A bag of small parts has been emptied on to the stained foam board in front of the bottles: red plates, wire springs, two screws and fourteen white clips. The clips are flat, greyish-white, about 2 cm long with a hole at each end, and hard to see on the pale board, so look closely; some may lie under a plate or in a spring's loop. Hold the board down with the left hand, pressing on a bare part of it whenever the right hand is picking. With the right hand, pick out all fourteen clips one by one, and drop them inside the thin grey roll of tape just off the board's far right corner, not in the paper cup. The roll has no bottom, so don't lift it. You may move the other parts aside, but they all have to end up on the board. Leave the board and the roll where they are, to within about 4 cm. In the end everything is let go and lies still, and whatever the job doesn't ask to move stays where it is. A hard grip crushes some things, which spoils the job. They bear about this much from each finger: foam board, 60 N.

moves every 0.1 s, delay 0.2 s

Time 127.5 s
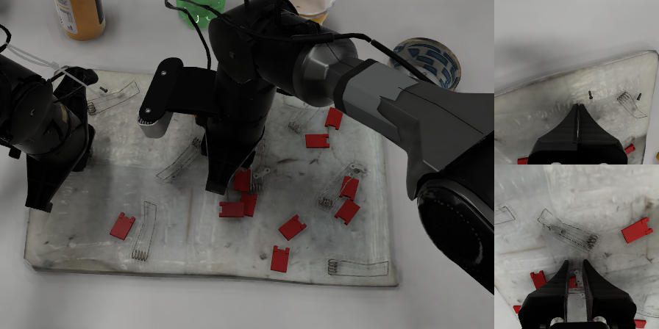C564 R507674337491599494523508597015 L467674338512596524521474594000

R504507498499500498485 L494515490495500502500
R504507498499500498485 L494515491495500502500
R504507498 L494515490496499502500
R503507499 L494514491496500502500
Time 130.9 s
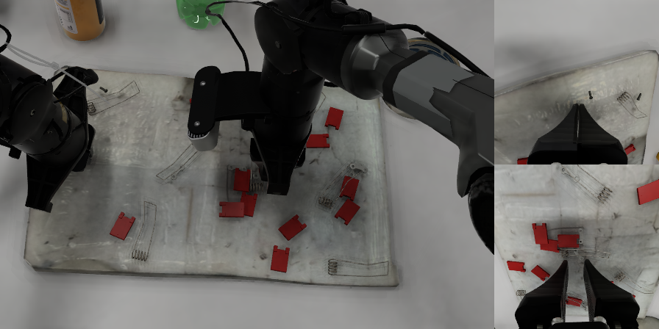C564 R520670335497600491505509599018 L467674338512596524521473594000

R504516501 L494510490495499502500
R504517501 L494510491496500502500
R504514500 L494510491496500502500
R504511500 L494510491496500502500
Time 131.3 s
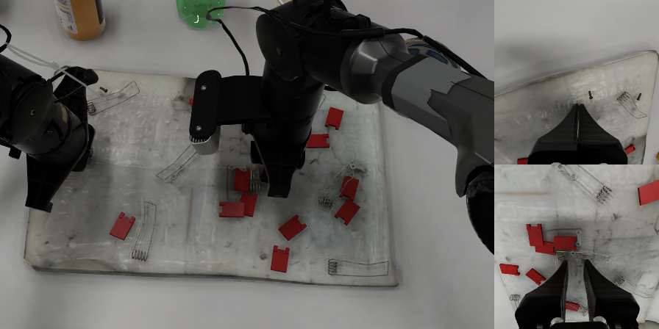C564 R520672335497600493505508600018 L467674338512596525521473594000

R504508500 L494510490495499502500
R504507500 L494510490495499502500
R504507500 L494510490495499502500
R504507500 L494510491496500502500
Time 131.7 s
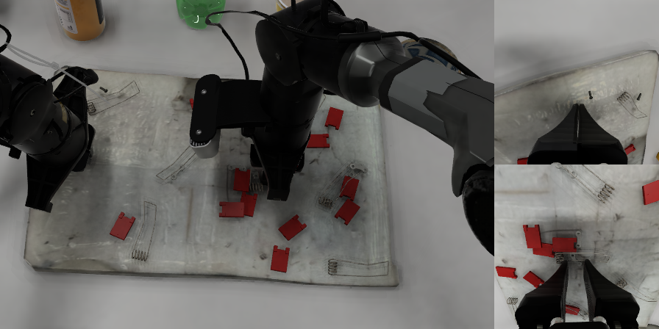C564 R520673335497600493504508600018 L467674338512596525521473594000

R504507500 L494510491496500501500
R504506500 L494510491496500502500
R503505500 L493510490495500502500
R502504499 L493510490495499502500
R502504499 L494510490495499502500
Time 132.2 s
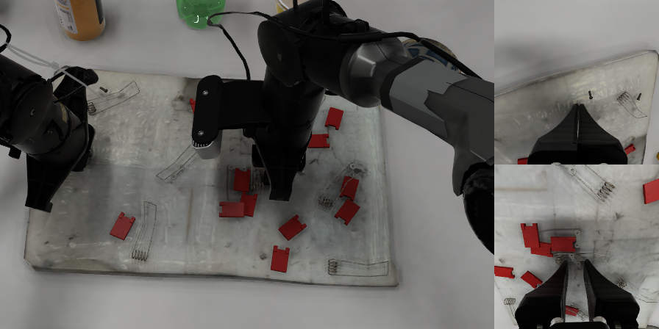C564 R520674336496600493504507600018 L467674338512596524521473594000

R502503499 L494510491496499502500
R501503499 L494510491496499502500
R501503499 L494511491496499501500
R502499498 L494511490495499502500
R503497498 L494511490495500502500
R504498498 L493511490495500502500
R505498499 L494511490495499502500
R504500499 L494511490496499502500
R504502498 L493512490496499502500
R503501498 L494512490495499502500
R502501497 L494512490495500502500
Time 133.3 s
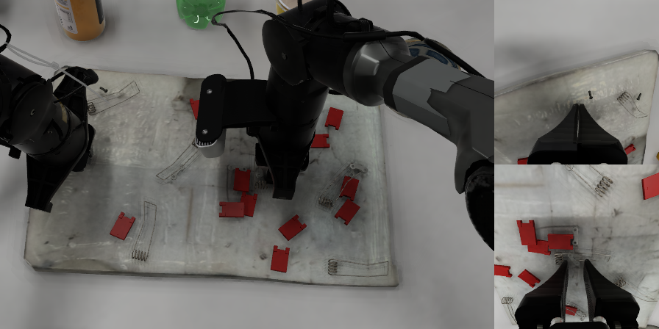C564 R521674336496600493504507600018 L467674338512596525521473594000

R500500498 L494512490495500502500
R498500498 L494512490495500502500
R496500498 L493512490496500502500
R493500500 L493513490496500502500
R494500500 L494513490495500502500
R494500499 L494513490495499502500
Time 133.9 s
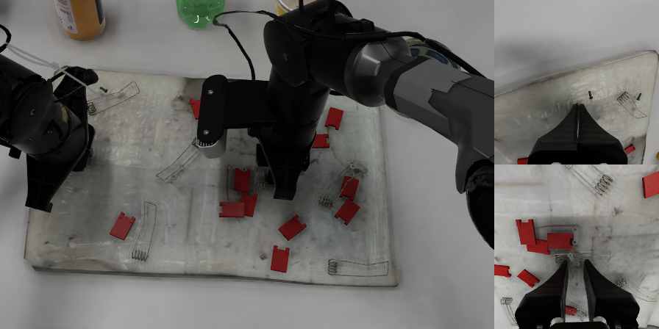C564 R521674336496600493504507600018 L467674338512596525521473594000

R495500498 L494513490496499502500
R495500498 L493513490496500502500
R495500498 L494513490495500502500
R495500498 L494514490495500502500
R495500498 L494514490495500502500
R495500498 L493514490496500502500
R496501499 L493514490496500502500
R498502500 L494514490495500502500
R498502500500500500481 L494515490495499502500
R498502500500500500481 L494515490495500502500
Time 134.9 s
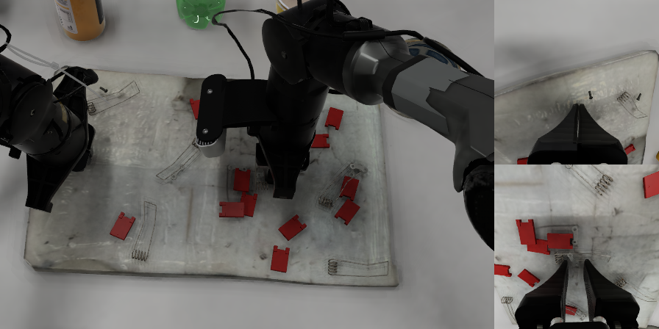C564 R521674336497600492504508600018 L467674338512596525521473594000

R497502497499500500492 L493514490496500502500
R497502497499500500492 L494514490496500502500
R498502497499500500492 L494515490495500502500
R498502497 L494515490495499502500
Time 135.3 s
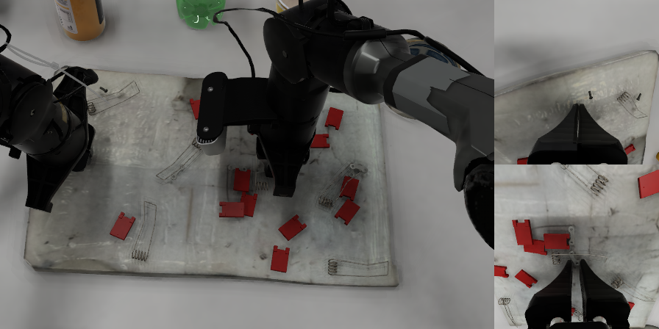C564 R521674337496600493504507600008 L467674338512596525521473594000

R498502497 L494515490495499502500
R498502497 L493515491496500502500
R498502497 L494515490496500502500
R498502497 L494515490495500502500
R498502497 L494515490495499502500
R498502497 L494515490495499502500
R498502497 L494515490496500502500
R499499499 L494515490495500502500
R500496501 L494515490495500502500
R500496501 L494515490495500502500
R501496501 L493515490496500502500
R505497501 L493515490496500502500
R510497501 L494514491495500502500
R514497500 L494514490495499502500
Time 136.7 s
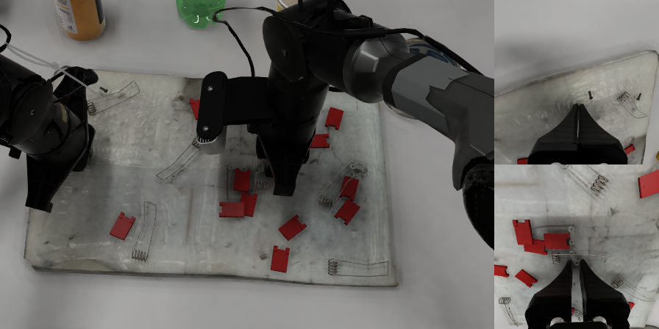C564 R521674337496600493504507600008 L467674338512596525521473594000

R517497499 L494514490495500502500
R516494499 L493514490495500502500
R514491499 L493514490495499502500
R508491499 L494514490496500502500
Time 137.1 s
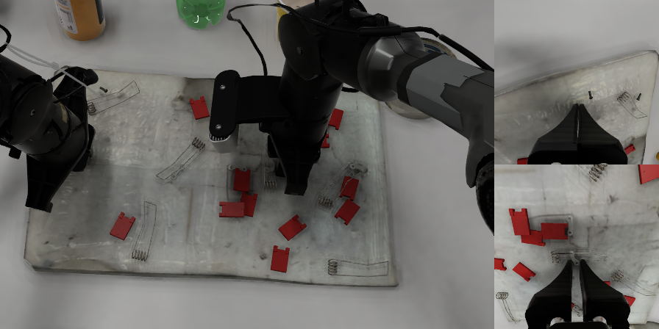C564 R525674337496600492505508600008 L467674338512596525521473594000

R504491500 L494513490495500502500
R501491500 L494513490495499502500
R501491500 L494513490495499502500
R501491500 L493513490495500502500
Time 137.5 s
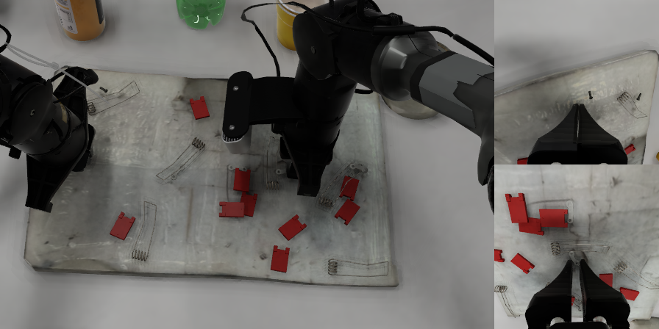C564 R528674337496600491505509599008 L467674338512596525521473594000

R500491501 L494513490495500502500
R499491501 L493513491496500502500
R499492501 L493512490495499502500
R498494502 L494512490495499502500
R498496502 L494512490495499502500
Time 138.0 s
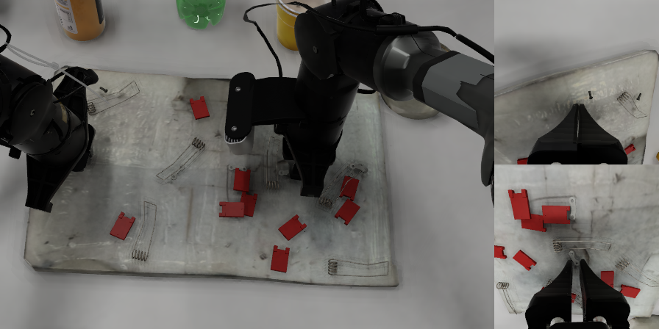C564 R528674336497600491505509599008 L467674338512596525521473594000

R498499501 L493512490495499502500
R499499501 L493512490495500502500
R499499501 L493511490495500502500
R498499501 L494511490495499502500
L494511490495499502500
L493511490495499502500
L493510490495500502500
L494510490495500502500
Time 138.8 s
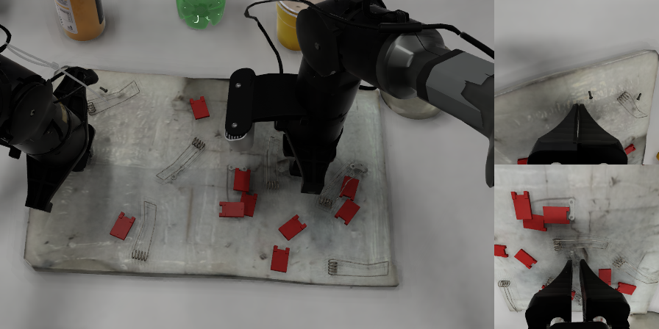C564 R528672337496600492505508600008 L467674338512596525521473594000

L494510490495499502500
R500493500 L494510491496499502500
R500485500 L494510491496499502500
R507470506501502500493 L494510491496499502500
R515458512501505499493 L494510490495499502500
R536466527504514499493 L494510490495499502500
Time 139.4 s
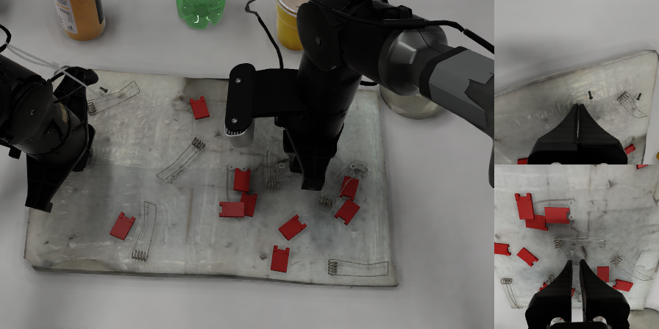C564 R528669337496600492504508600008 L467674338512596525521473594000

R555479540505521499493 L493510490495500502500
R568492548507528498493 L494510491496500502500
R571497551508531498493 L494510491496499502500
R569501551507530498493 L494510491495499502500
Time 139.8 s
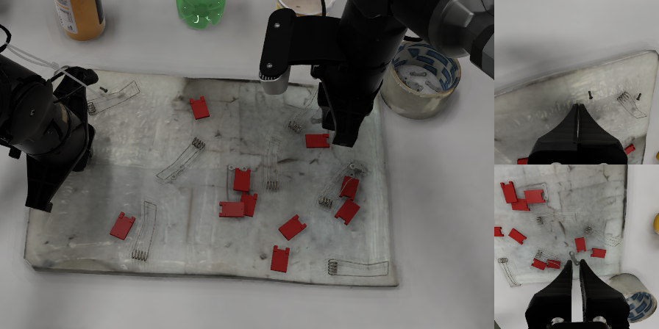C564 R538659347495600498518503598008 L467674338512596525521473594000

R567505551507528499493 L494510490495500502500
R551521539505519499493 L494510490495500502500
R536537527503511500493 L494510491496499502500
R518539514501505500493 L494511491496499502500
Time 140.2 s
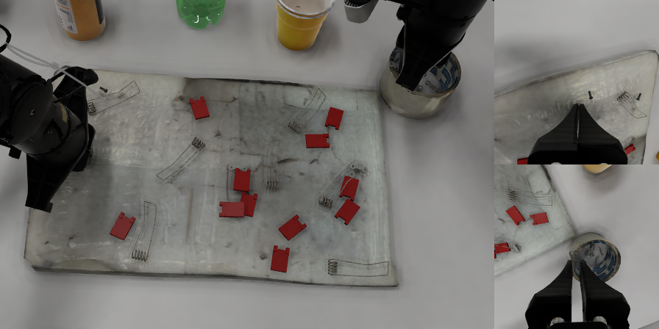C564 R560658363498600507547495588008 L467674338512596525521473594000

R507534507 L494511491496500502500
R503522502500502500514 L494511490495500502500
R503513501500502500509 L494511490495500502500
R503508500500501500505 L494511490495499502500
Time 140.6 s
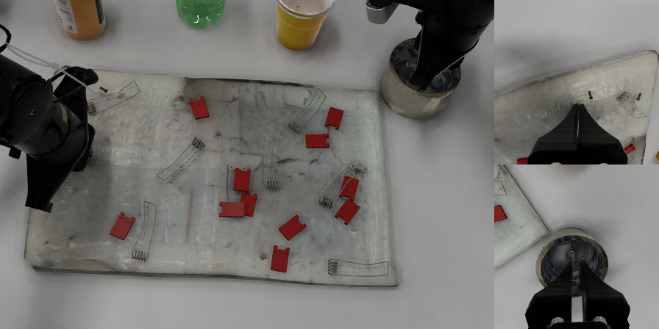C564 R566668367499600509552493585009 L467674338512596525521473594000

R503507500 L493511490495500502500
R503507500 L493511490495500502500
R503506500 L493511490495500502500
R503505499 L494511490495499502500
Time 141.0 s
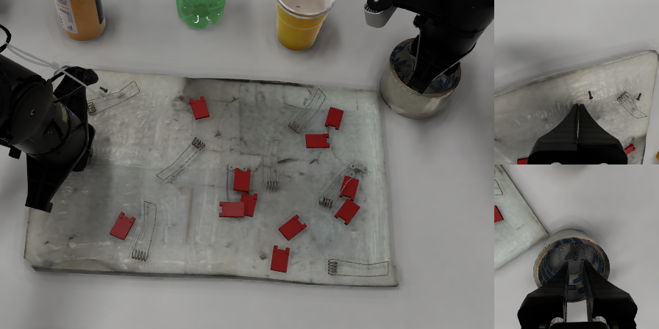C564 R566669368499600509552493585016 L467674338512596525521473594000

R502504499 L494511490495499502500
R501502500 L494512490495499502500
L493512490495499502500
L493512490495499502500
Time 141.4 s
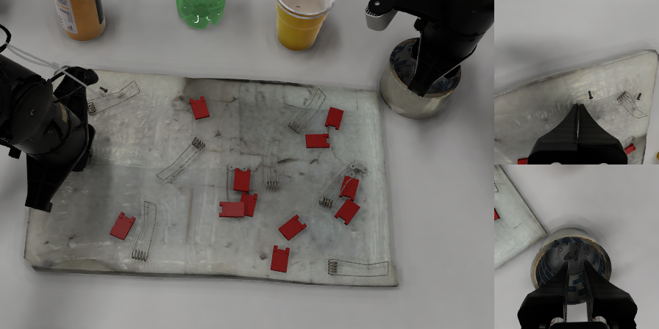C564 R566670368499600509553493585016 L467674338512596525522473594000

L493512490495499502500
L493512490495499502500
L493512490495499502500
L494512490495499502500
R500490500 L494512490495499502500
R500479500 L493512490495499502500
R485467491499508501500 L493512490495499502500
R470458481498515503500 L493513490495499502500
R448469467496529506508 L493513490495499502500
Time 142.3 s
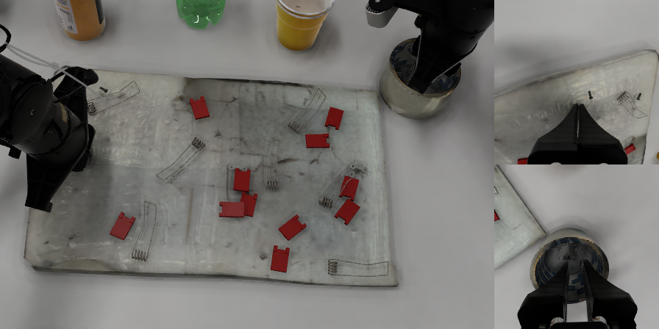C564 R566668368499600509554493584016 L467674338512596525522473594000

R431483458494538508508 L494512490495499502500
R423497451492547510500 L493513490495499502500
R421503449491552511500 L493513490495499502500
R422505449492551511500 L493513490495499502500
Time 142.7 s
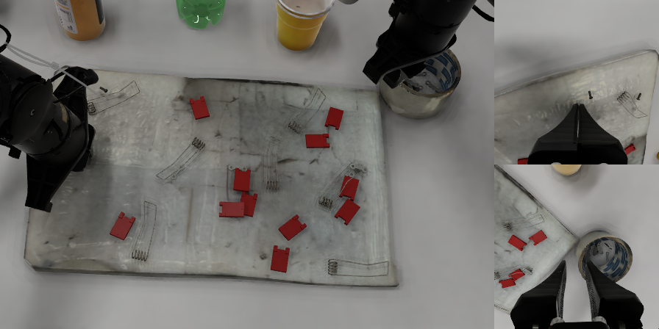C564 R552660359497600506578498562023 L467674338512596525522473594000

R422504452494549510500 L493513490495499502500
R429505458496538508500 L493513490495499502500
R437506462497528507500 L493513490495499502500
R456508473498515505500 L494513490495499502500
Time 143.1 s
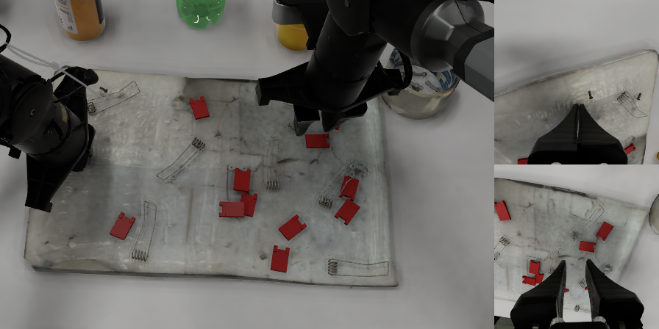C564 R527662342491600501599509512023 L467674338512596525522473594000

R471510481499507503500 L493514490495499502500
R485507490 L493514490495499502500
R492506493 L494514490495499502500
R496503495 L494514490495499502500
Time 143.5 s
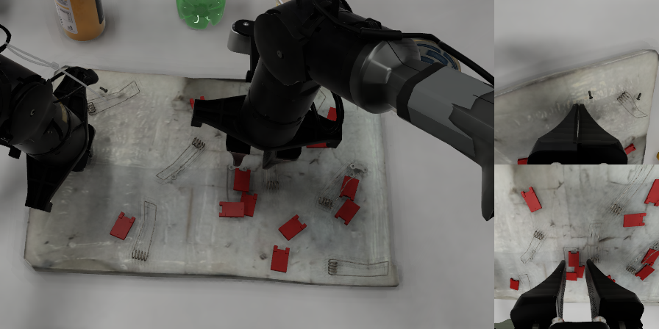C564 R513665334487599502599513494023 L467674338512596525522473594000

R497502495 L493514490495499502500
R497502495 L493514490495499502500
R497502496 L494514490495499502500
R497501497 L494514490495499502500
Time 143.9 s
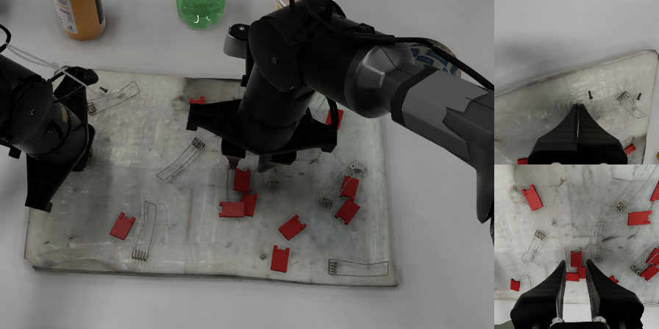C564 R513665334487599503599513493023 L467674338512596525522473594000

R498501498 L494514490495499502500
R498501498 L494514490495499502500
L494515490495499502500
L493515490495499502500
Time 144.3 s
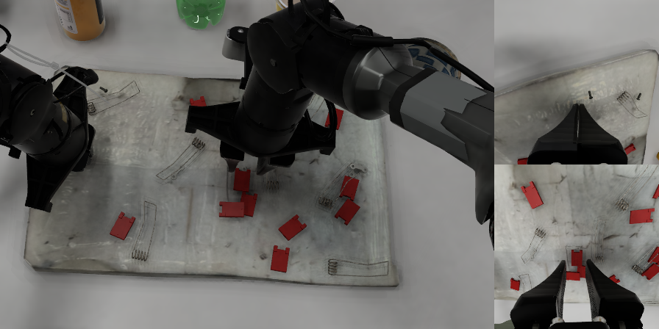C564 R512666333487599502599513493023 L467674338512596525522473594000

L494515490495499502500
L494515490495499502500
R499507499 L494515490495499502500
R498515498 L494515490495499502500
R498517498 L493515490495499502500
R499516499 L493515490495499502500
R500512500 L494515490495499502500
